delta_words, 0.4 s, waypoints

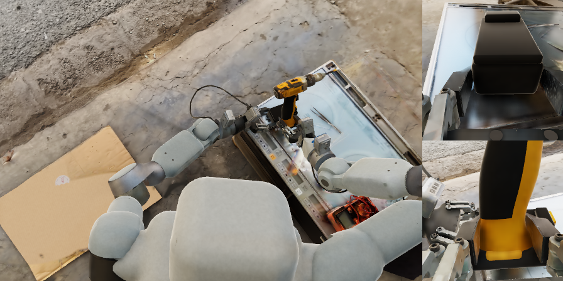R 282 1172 495, -35 46 81, 93 3 37, 44. L 262 1268 541, 91 26 33, 36 -10 -93, 61. Camera 1480, 1 94 33, 100 -1 0

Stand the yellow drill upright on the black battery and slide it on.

R left 14 down 7 away 39 tipaway 12 cw 1 tipleft 5 close 44 L left 1 down 2 near 1 tipaway 0 close 40
